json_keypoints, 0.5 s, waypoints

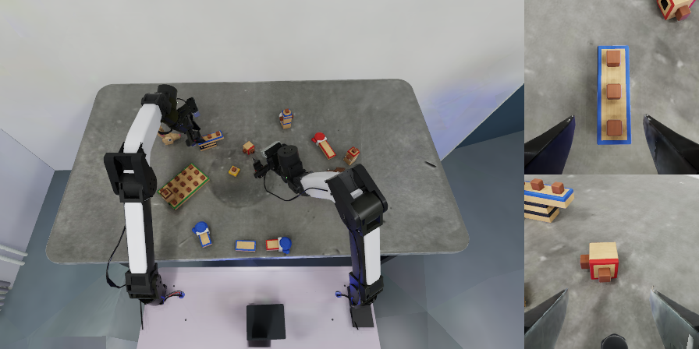R 462 -10 49, 68 55 -48, 63 -78 0, 66. L 532 213 73, 20 -45 -87, -92 -39 0, 56. Camera -90 -9 918, 48 0 -88, 0 -100 0
{"right": {"points": [379.5, -76.4, 105.8, 434.7, 23.3, 48.6, 488.7, -43.9, 48.4]}, "left": {"points": [508.6, 267.8, 177.8, 497.2, 198.3, 73.4, 567.1, 228.3, 73.5]}}

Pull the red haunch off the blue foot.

{"right": {"points": [403.9, -54.6, 96.1, 450.9, 47.4, 36.1, 508.8, -14.9, 36.0]}, "left": {"points": [508.7, 266.8, 175.4, 496.5, 196.9, 71.5, 565.6, 225.9, 71.0]}}
